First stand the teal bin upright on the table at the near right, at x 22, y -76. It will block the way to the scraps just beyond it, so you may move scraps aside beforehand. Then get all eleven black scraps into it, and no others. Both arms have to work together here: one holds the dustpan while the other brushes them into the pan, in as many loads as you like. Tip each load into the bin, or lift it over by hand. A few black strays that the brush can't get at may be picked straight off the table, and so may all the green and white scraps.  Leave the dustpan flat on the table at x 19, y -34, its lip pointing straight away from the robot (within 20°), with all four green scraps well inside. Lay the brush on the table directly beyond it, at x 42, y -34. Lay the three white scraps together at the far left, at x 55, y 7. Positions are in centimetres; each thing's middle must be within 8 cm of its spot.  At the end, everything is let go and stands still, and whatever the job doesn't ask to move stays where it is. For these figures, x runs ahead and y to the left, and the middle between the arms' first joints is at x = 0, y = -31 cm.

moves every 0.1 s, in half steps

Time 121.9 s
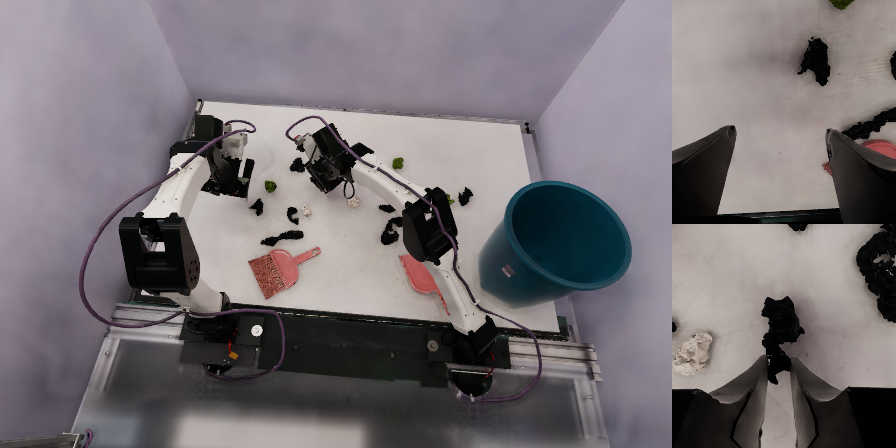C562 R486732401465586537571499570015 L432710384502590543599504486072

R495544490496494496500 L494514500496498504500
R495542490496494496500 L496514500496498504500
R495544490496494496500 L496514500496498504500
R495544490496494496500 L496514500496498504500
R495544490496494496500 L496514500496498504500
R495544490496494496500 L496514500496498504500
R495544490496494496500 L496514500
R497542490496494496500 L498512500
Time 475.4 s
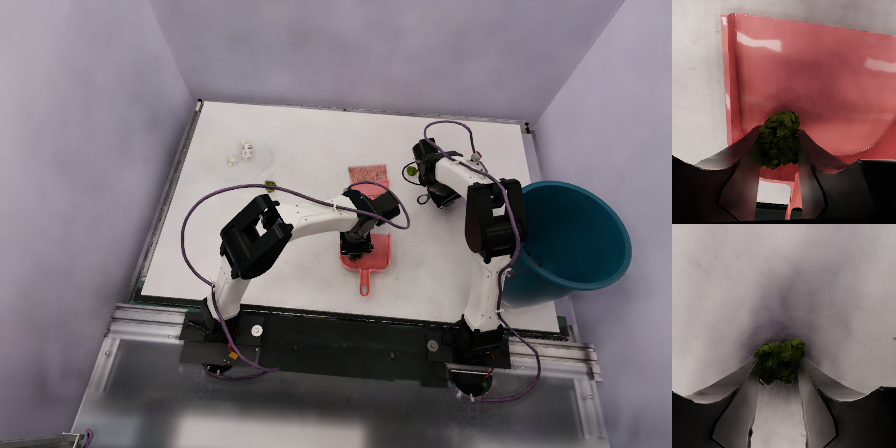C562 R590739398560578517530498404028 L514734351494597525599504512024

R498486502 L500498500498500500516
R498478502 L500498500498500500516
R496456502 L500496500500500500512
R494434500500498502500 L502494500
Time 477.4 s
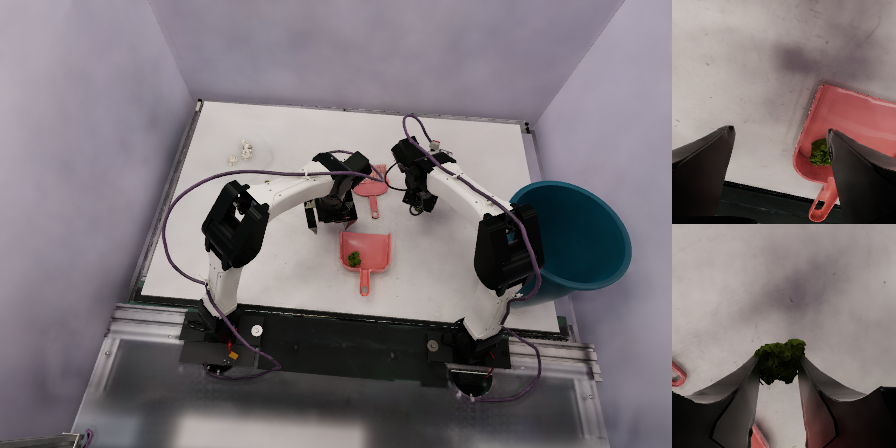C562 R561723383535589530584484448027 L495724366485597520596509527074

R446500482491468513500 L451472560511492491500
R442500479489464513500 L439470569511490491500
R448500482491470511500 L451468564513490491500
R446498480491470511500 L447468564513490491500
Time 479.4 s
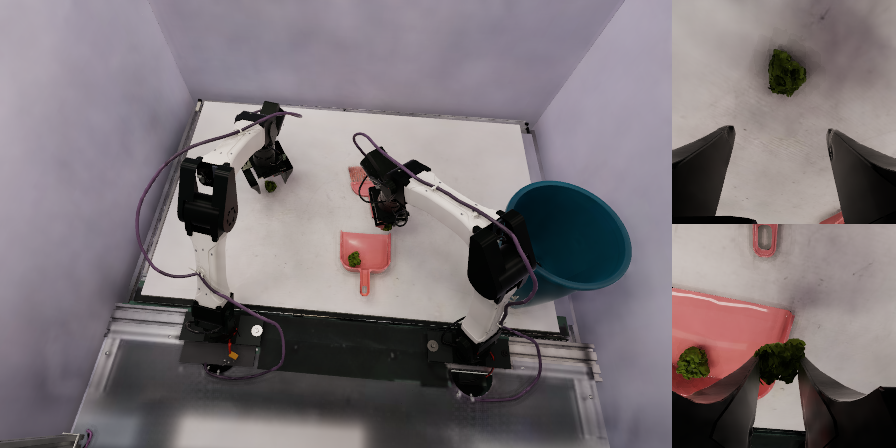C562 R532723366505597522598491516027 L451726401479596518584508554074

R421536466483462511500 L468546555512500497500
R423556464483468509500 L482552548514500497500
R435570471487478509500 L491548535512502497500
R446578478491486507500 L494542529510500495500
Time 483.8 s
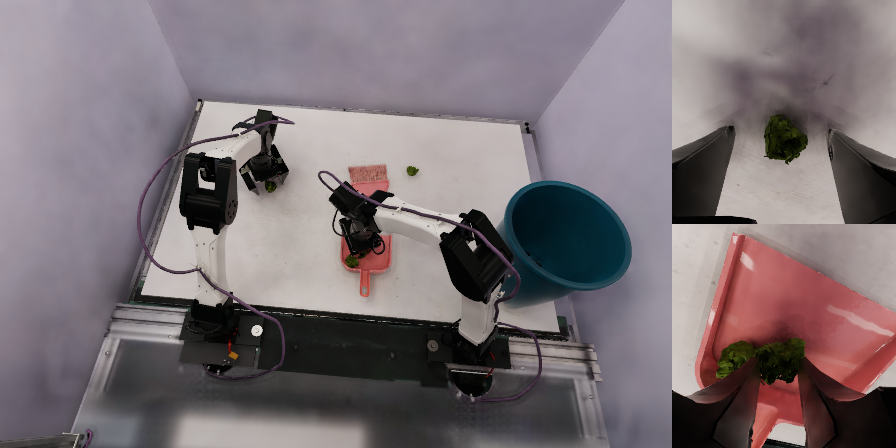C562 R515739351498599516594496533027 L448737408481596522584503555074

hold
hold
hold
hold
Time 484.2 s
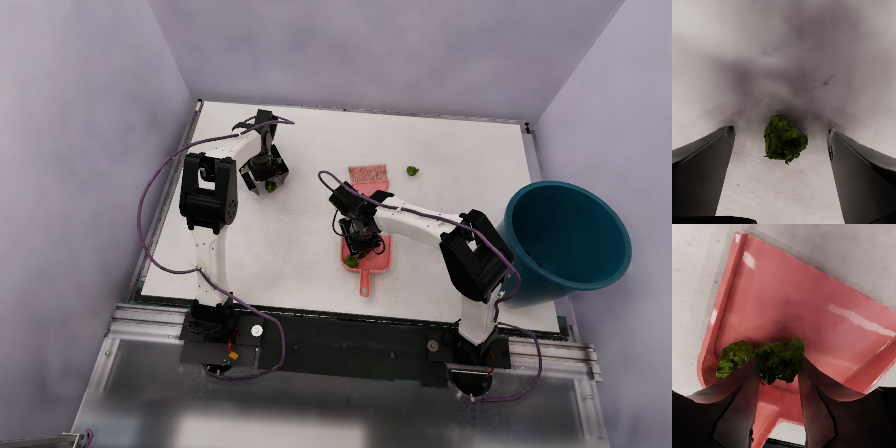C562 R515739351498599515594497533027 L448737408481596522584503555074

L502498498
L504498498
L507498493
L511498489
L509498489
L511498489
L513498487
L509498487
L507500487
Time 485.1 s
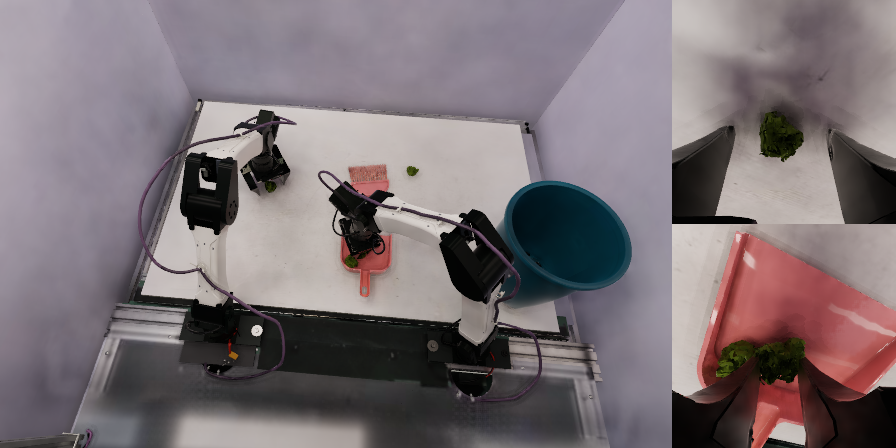C562 R515738351498599515594497533027 L449737407482596523584504554074

L505498488
L503498488
L503498488
L503498488
L503498490
L503498488
L503498488
L503498488
L503498488
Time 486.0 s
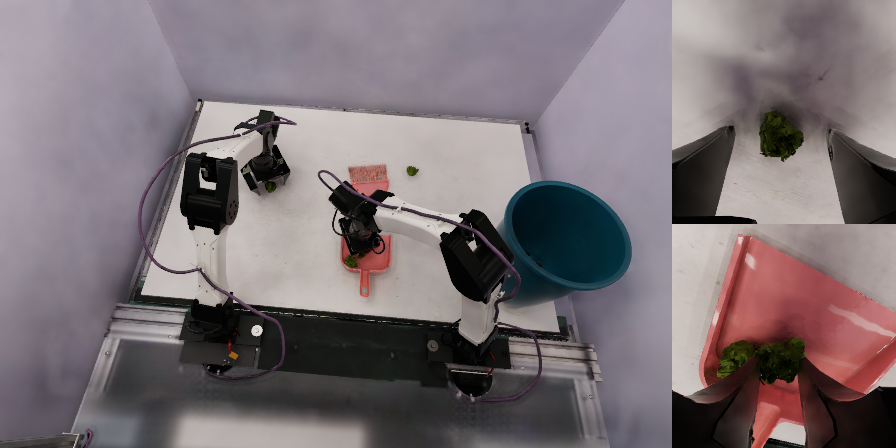C562 R515738351497599515594498533027 L449737407482596523584503554074

L503498488
L503498490
L503498492
L504498496
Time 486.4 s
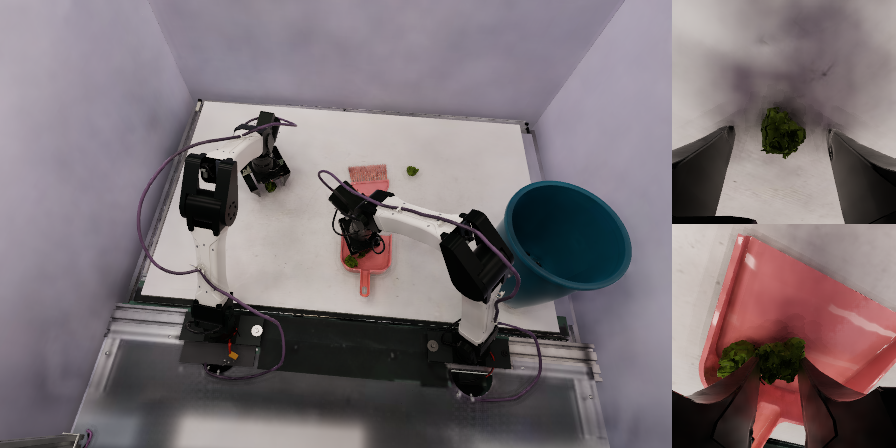C562 R515738351497599515594498533027 L449737406481596523583503555074

L502498496
L502498496
L502498496
hold
L502498498500502500494
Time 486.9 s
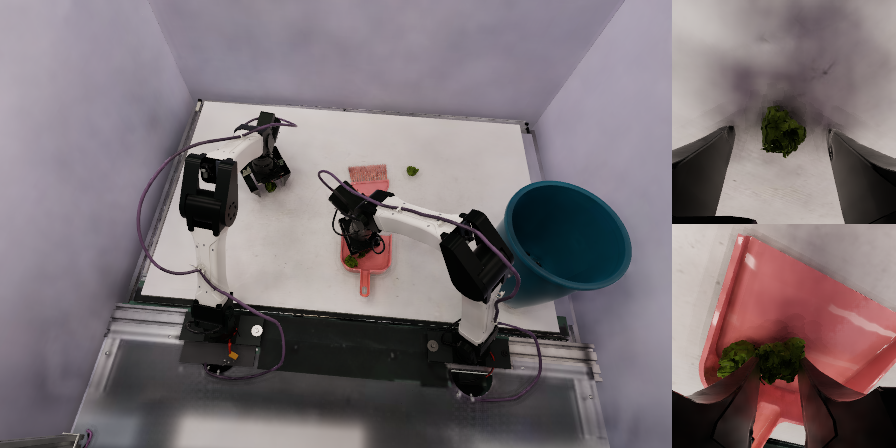C562 R515738351497599515594498533027 L449737406481596522583503555074

L502498500500502500494
L500498500500502500488
L498498500500500500488
L498498500500500500488
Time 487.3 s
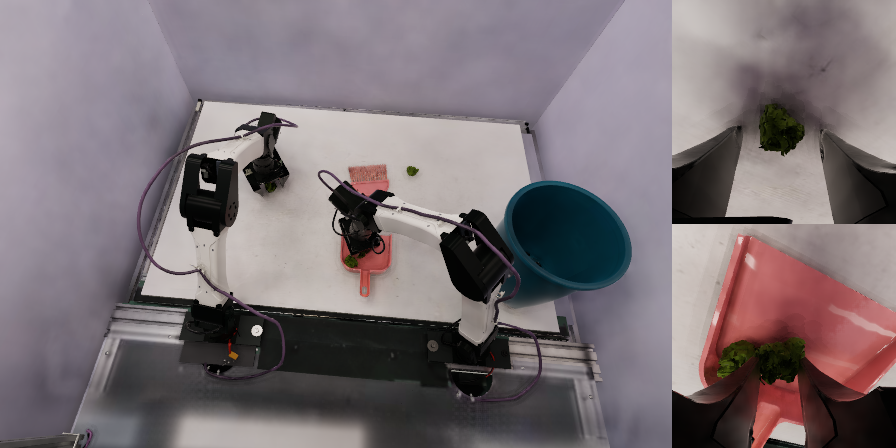C562 R515738351497599515594498533027 L450737406481596523583503555059

L498498500500500500488
L498498500500500502488
L496498500500500502488
L496498500500500502488
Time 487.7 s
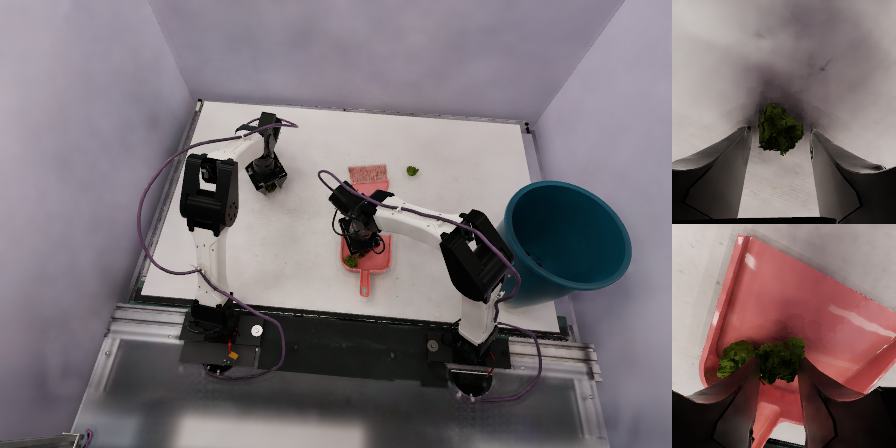C562 R515738351497599515594498533027 L450737406481596523583503555043

L496498500500500500488
L496498500500500500488
L496498500500500500488
L496498500500500502488
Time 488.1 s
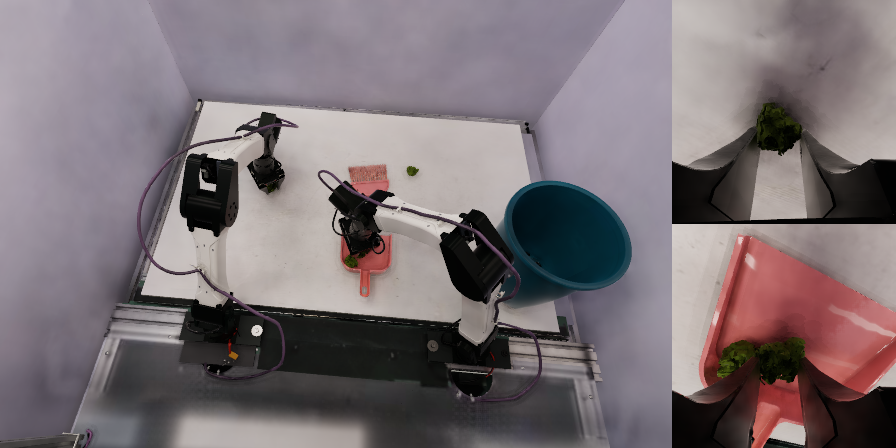C562 R515738351497599515594498533027 L450737406481596523583503555027

L496498502500502502492
L496498502
L496498502
L496498502
L496498502
L496498502
L496498502
L496498502
R500500500500500500516 L496490502500500500495
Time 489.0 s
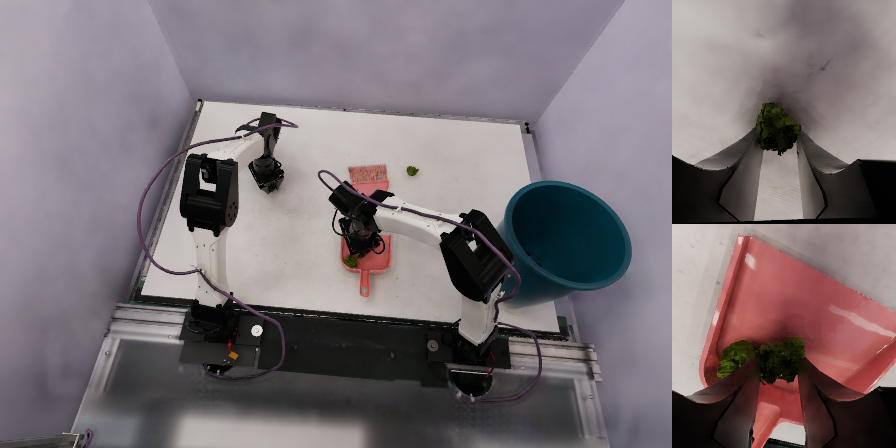C562 R515738351497599515594498533028 L450737406481596523584504555024

R500500500500500500516 L496482502500500500508
R500498500500500500513 L498458500
R500496500 L502434502
R502488500 L514412497504504498500
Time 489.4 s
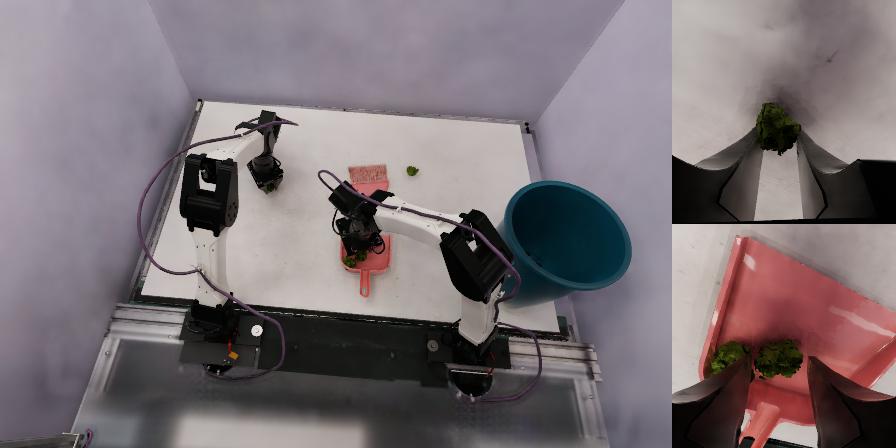C562 R515738351497599515594498533042 L449734405480596520584506554024

R504480500 L523396486506508498500
R508458501 L527408460504520498500
R512438501 L527426440502530498500
R514424501500500498532 L514458421500542496500
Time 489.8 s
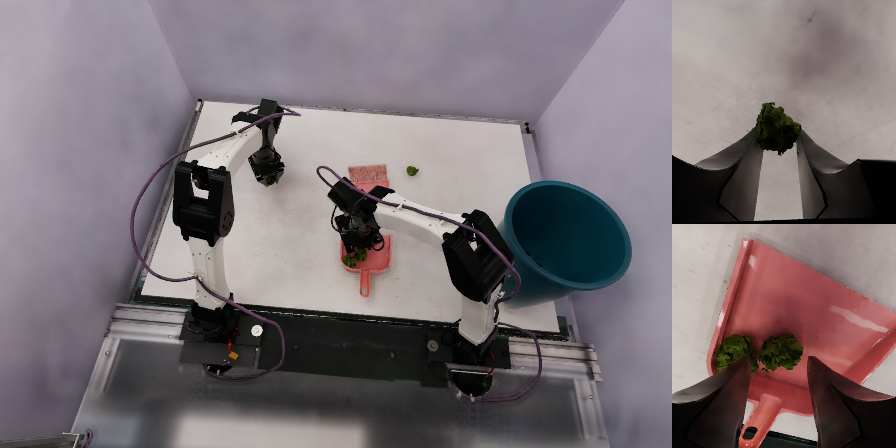C562 R514734352497599516594498533047 L452721400482595526588505546024

R518420501500500498532 L498486406494550496500
R529438510500506498523 L490502404494554496500
R540460519500512496500 L493504418500558494500
R553480540504522494500 L496502428503558492500
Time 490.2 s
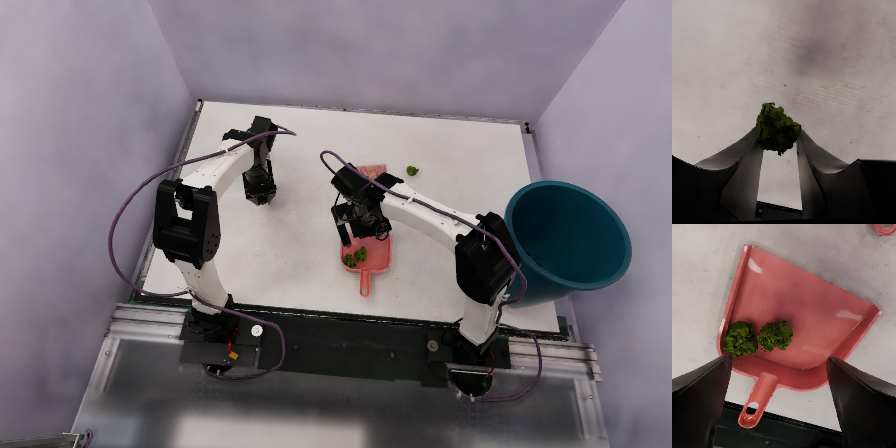C562 R516725355496598517596498530074 L449720382485596523597509524024

R559490557507530493500 L499500436505558490500
R546492552508528495500 L505498461505546490500
R545494561510532495500 L509502465505542490500
R545498567510536495500 L511506465503540490500
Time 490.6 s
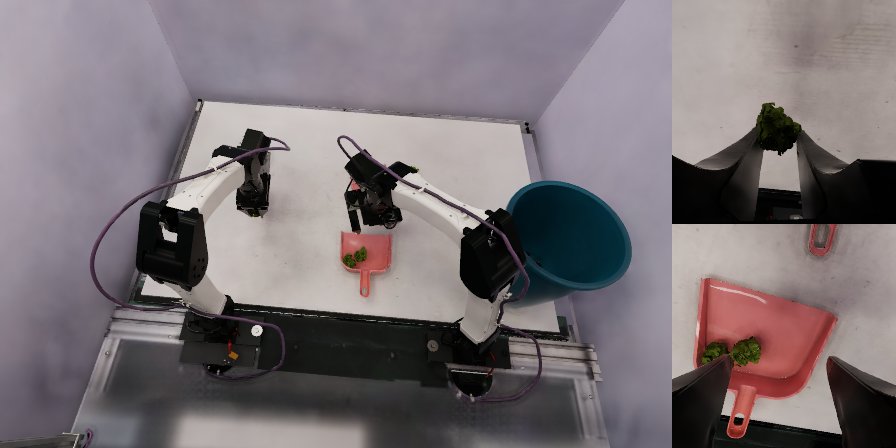C562 R523723365500598522598496517074 L447719373491596526600509502024

R543504567510536495500 L513510461501536490500
R550512574510540495500 L533504467501530488500
R552518576509542493500 L554502478501524488500
R544516573510538495500 L565506481501518488500
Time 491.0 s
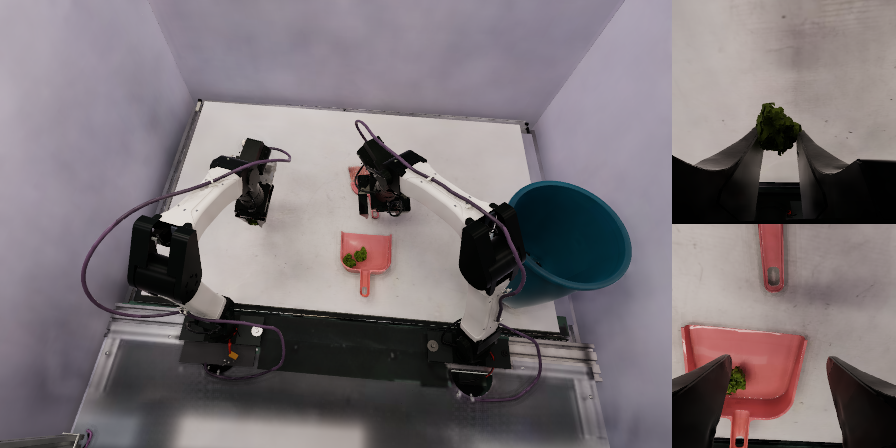C562 R529722374505596526600494502074 L448719367495596528599509489024

R542512577512538495500 L581510487499508490500
R542510575512538497500 L592508495499496490500
R544510577512540497500 L605506504499488488500
R535512555510532497500 L583506511499484490500
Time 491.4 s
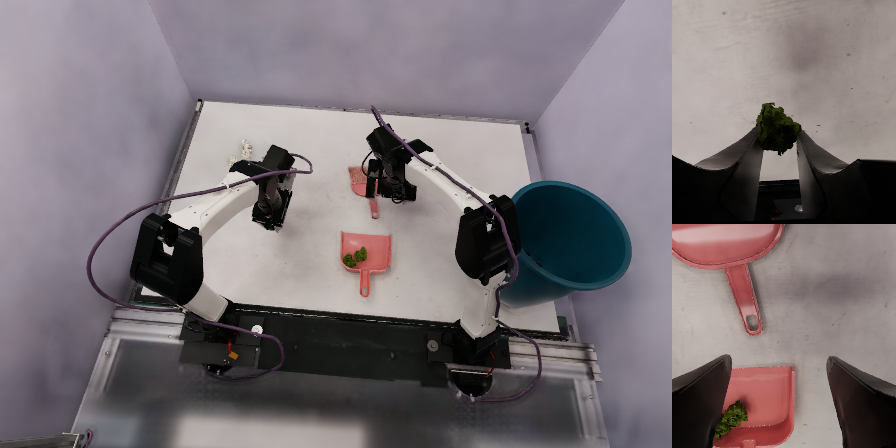C562 R537722388511595531598494483074 L462719364499596527598506482024

R536514553510532495500 L582506518497480492500
R536514553510532495500 L583506515498476494500
R541512567510536495500 L600504516498476494500
R537514557508530497500 L585508509496480494500
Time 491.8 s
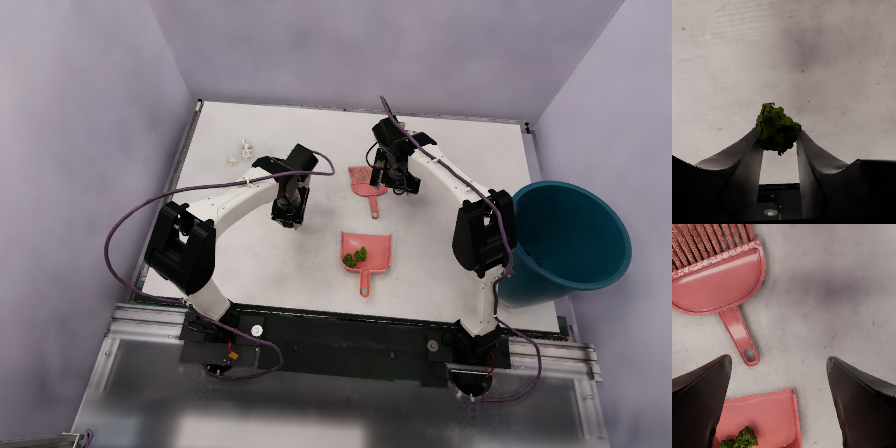C562 R540721395515593534596495472074 L472718365499596528599505487024

R543514557508532495500 L581510508496478494500
R544516553506532496500 L581510506494476496500
R545514563508536495500 L595508506496476498500
R542516549506532496500 L583510505496480496500
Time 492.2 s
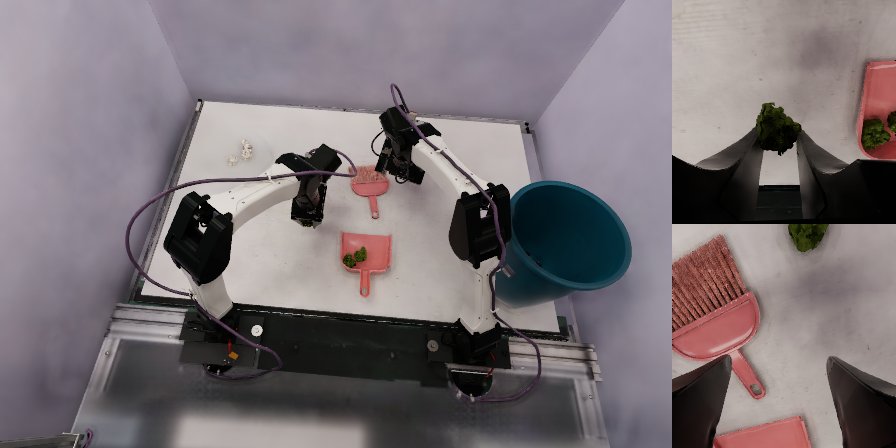C562 R546720407520591537591498458074 L486718366498596528600504493024

R546520544504532494500 L581512504494480498500
R546520544504534494500 L579512504494478498500
R547516556506536494500 L595512506494476498500
R544520543504532494500 L578516500494480498500
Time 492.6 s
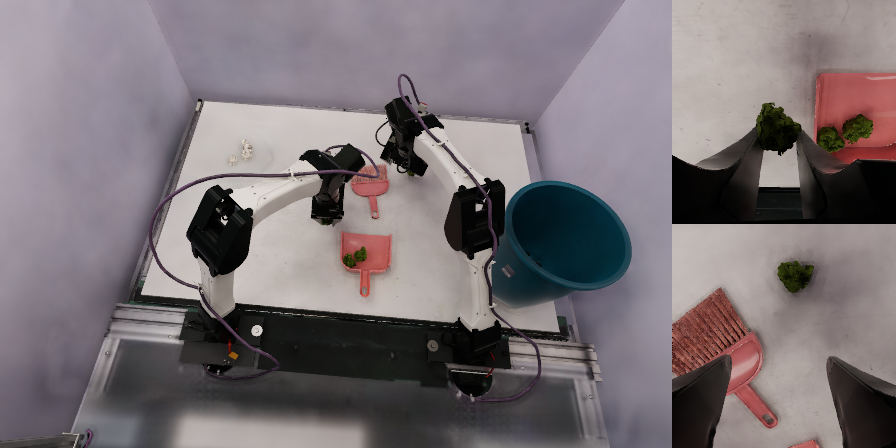C562 R551720416525589539584500446074 L498718368498596528600503499024

R549532540502530494500 L576524494492480501500
R549542538502528494500 L574532492492480501500
R544542543502526494500 L574532496494480500500
R541562541500522494500 L573554490494484500500
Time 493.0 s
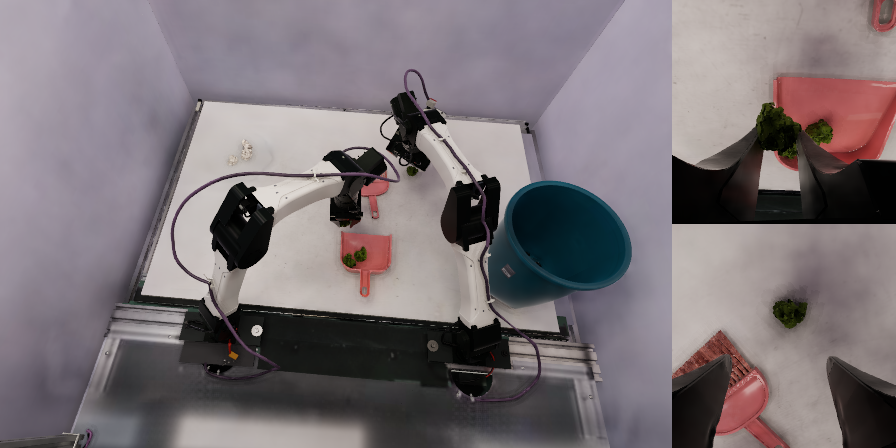C562 R557723423530587538578501437074 L509720367496596527600503504024

R539574535498518494500 L561568485494486500500
R530564518498512494500 L541560491494486500500
R521564514500510496500 L534562495498488498500
R515558515502508496500 L530562500500490496500
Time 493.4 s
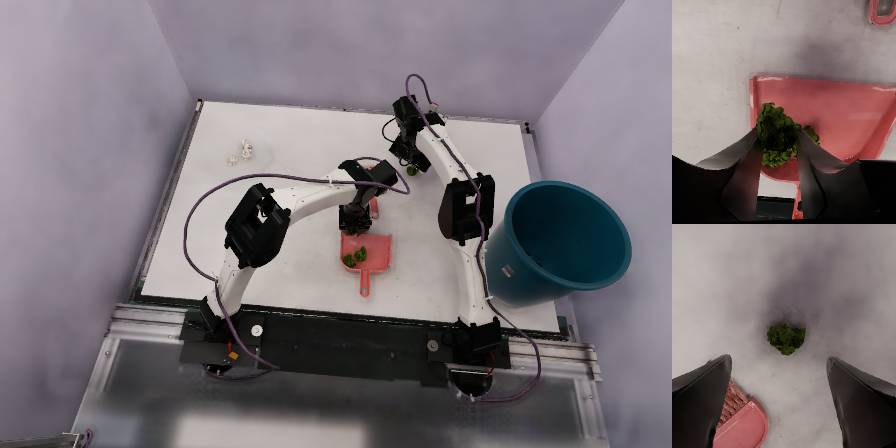C562 R560730427532588536575500434074 L513726364494597524600505507024

R513554509502506496500 L526554502502492496500
R514562501498506496500 L517558491498494498500
R516568495496506494500 L513556485498494498500
R516558495496506496500 L508550477498494498500
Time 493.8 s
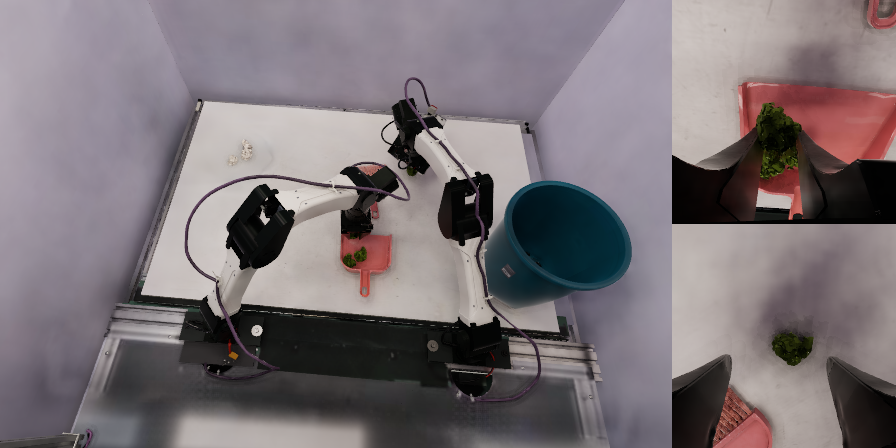C562 R560733428532587538575501434074 L514731363494597525600505508024

R516548497496506496500 L508540475
R516542495496506496500 L510526479500494496500
R516540495496506494500 L513514485502494494500
R515540493494506494500 L513506487502494494500
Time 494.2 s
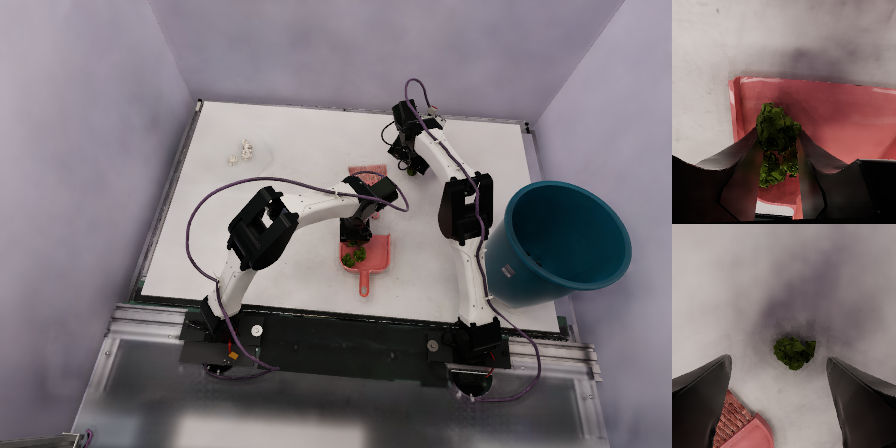C562 R560734428532587539575502434074 L513735359492597523599507508024

R515542491494506494500 L511502485502494494500
R515540491494506494500 L511496485502496494500
R515538491494506494500 L511494489501496492500
R515536491494506494500 L511494493501496492500
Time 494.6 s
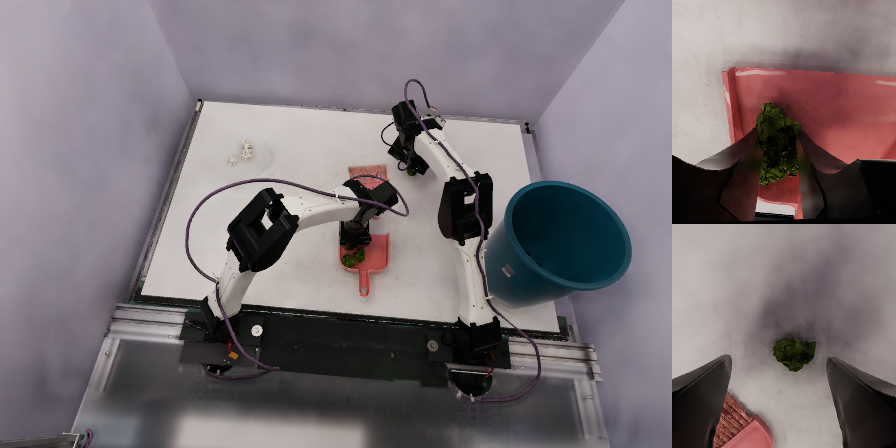C562 R560734428532587538575502434074 L512736357491597523599507507024

R513536491494506494500 L512496497501494492500
R515536491494506494500 L514496497501494492500
R515536491494506496500 L514496497502494494500
R513534491496506496500 L514496497502494494500
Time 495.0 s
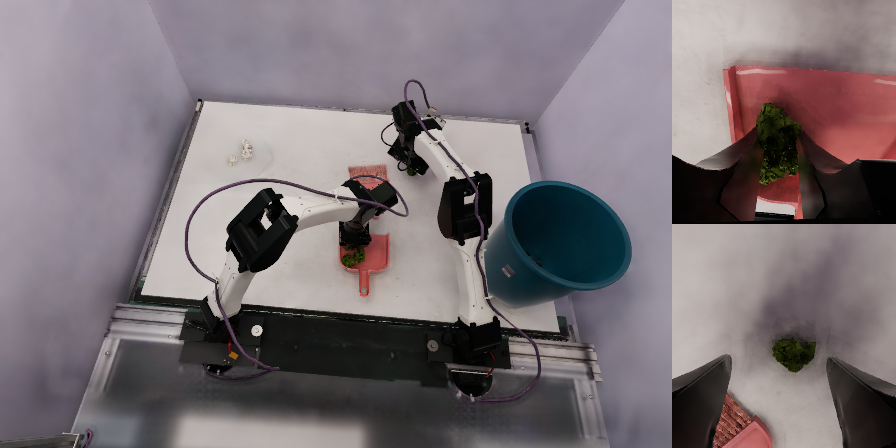C562 R560735428532587538575501434074 L512736357492597523599507508024

R513532491496506496500 L514496499502496494500
R513534491496506496500 L512496499502496494500
R515532491494506494500 L512496499502496494500
R513532491494506496500 L512496499502496494500
R515532491494506494500 L512496499502496494500
R515532491494506494500 L512496499502496494500
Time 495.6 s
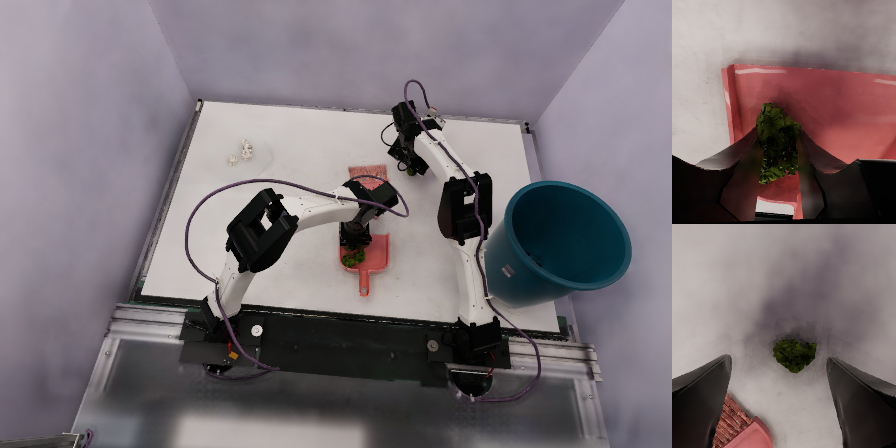C562 R560735428532587538575502434074 L513736357492597524599507508024

R515532491494506494500 L512496499502496494500
R515532491494506496500 L510496499502496494500
R513530491494506496500 L506498500
R513528491496506496500
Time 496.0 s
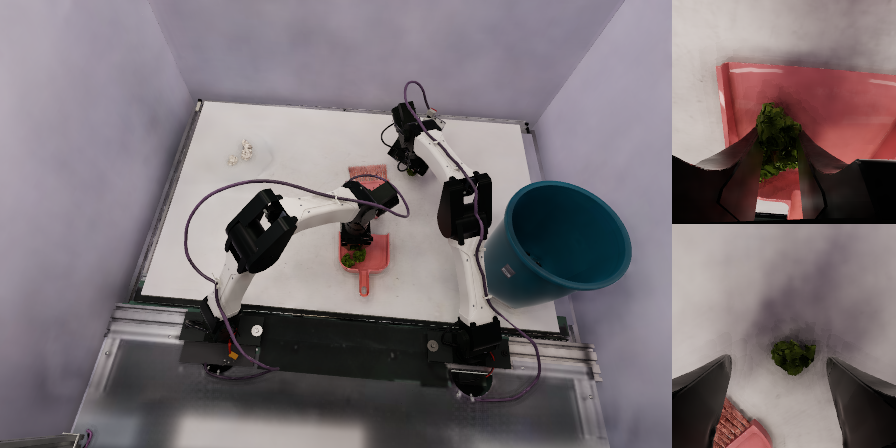C562 R560736428532587537575501434074 L514735357493597525599504510024

R511524491496504496500
R511522491496504496500
R511522491496504496500
R511522491496504496500
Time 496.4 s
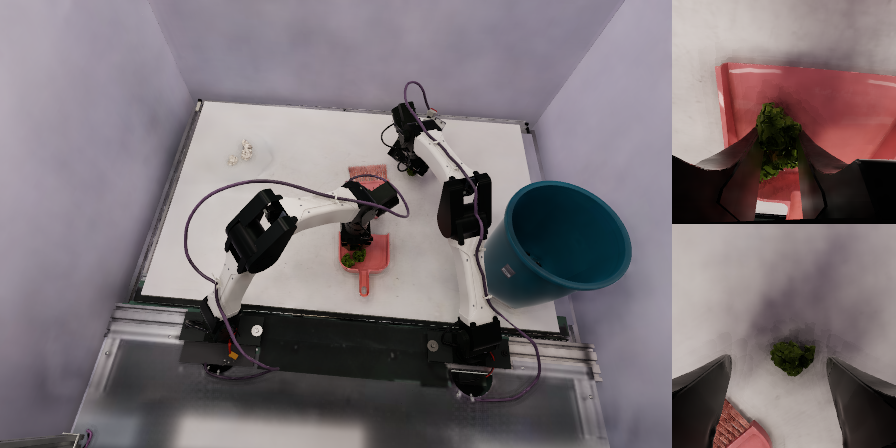C562 R560736428532587537575501433074 L514735357494597525599504510024

R511522491496504496500
R511522491496504496500
R511522491496504496500
R509522491496504496500
R507518493
R504512498
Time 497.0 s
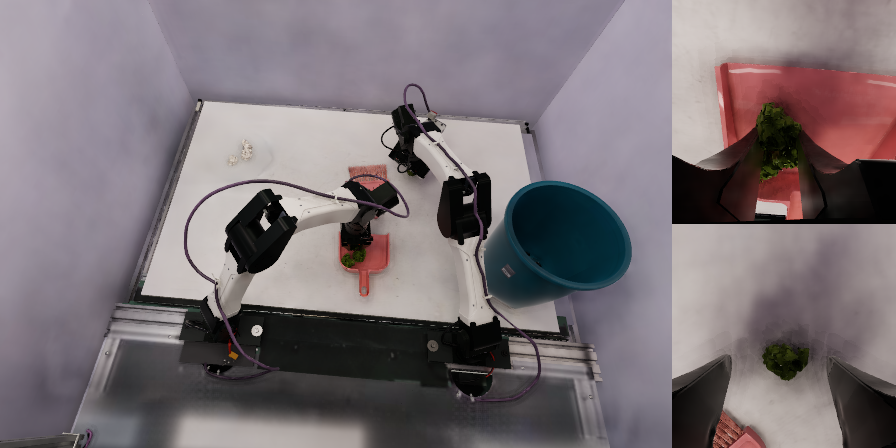C562 R562738427534587536574499432074 L514735357494597525599504510024

R502506498
R502504498
R502504498
R502504498
R500504498
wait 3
R500502500500500500494
R500502500500500500494
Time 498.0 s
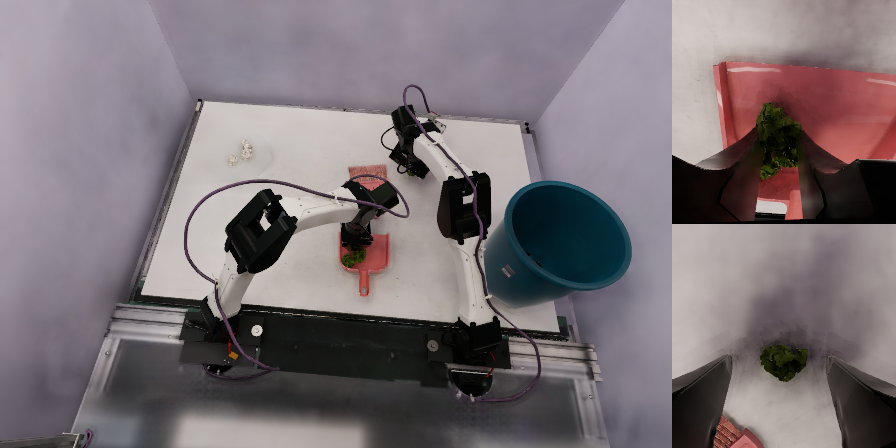C562 R562739427535587535573498432071 L514735357494597524599504510024

R500500500500500500488
R500500500500500500488
R500502500500500500488
R500502500500500500488
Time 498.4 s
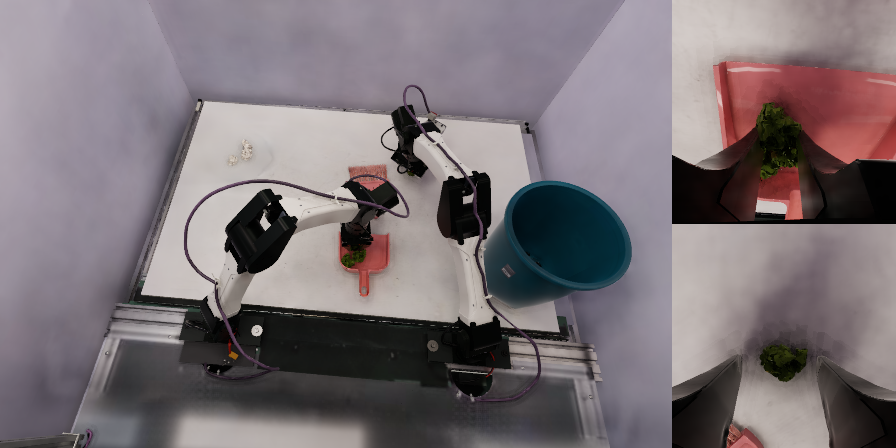C562 R562739427535587535573498432057 L514735357494597524599504510024

R500500500500500500488
R500500502500500500488
R500500502500500500488
R500500502500500500488
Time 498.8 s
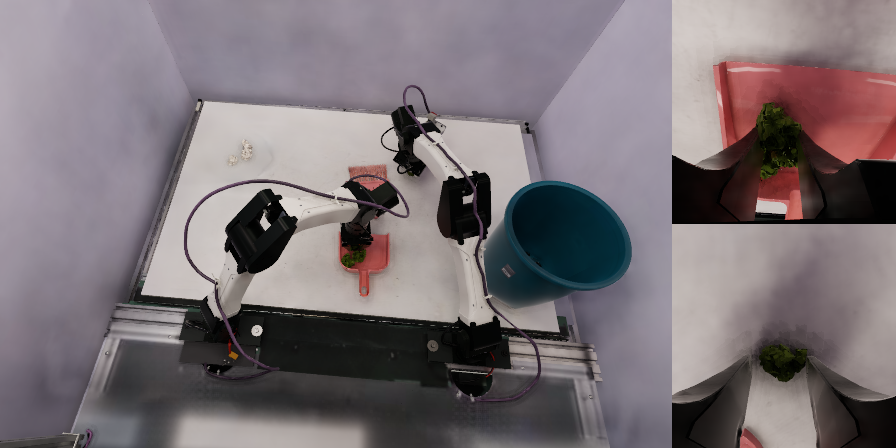C562 R562739427535587535573498432039 L514735357494597524599504510023

R500500502500500500488
R500498502500500500488
R500498502502500500491
R500496502
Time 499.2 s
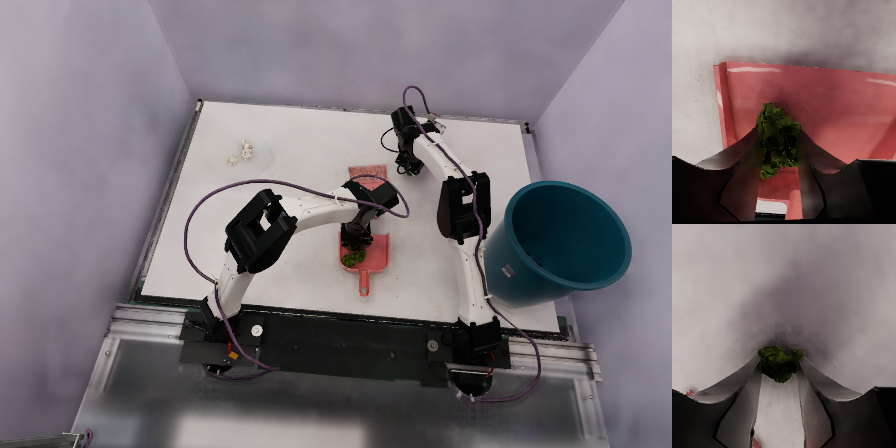C562 R562740427535587535573498432025 L514735357494597524599504510023

R498494502
R500496502
R498494502
R498494502
R498494502
R498494502
R498494502
R498486502502500502495 L500498500500500500516
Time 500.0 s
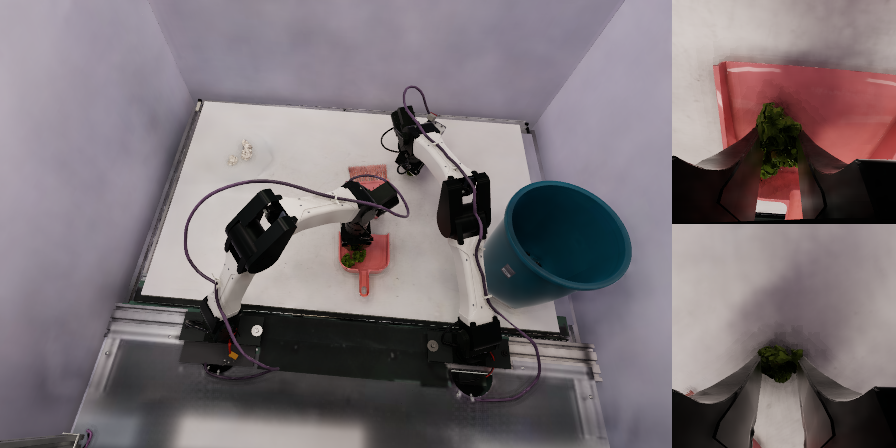C562 R562740427535587535573498432025 L514735357494597524599504510025

R500478502500500502495 L500498500500500500516
R498456498500498502495 L500496500500500500513
R496432496500498502508 L500496500
R487412485500490502500 L500486500
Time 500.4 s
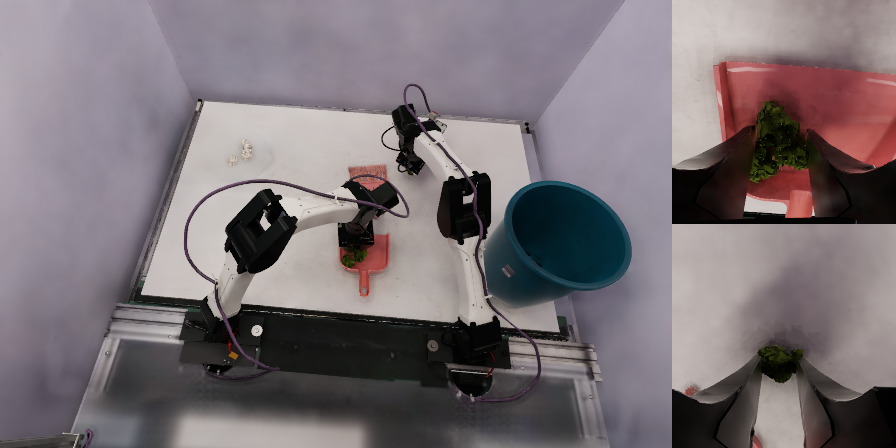C562 R562737426535587534573497432025 L514735357494597524599504510039

R478398474498482502500 L502478502
R464408447492470503500 L504456504
R452402430490458505500 L510436505
R451410442494460506500 L511440507
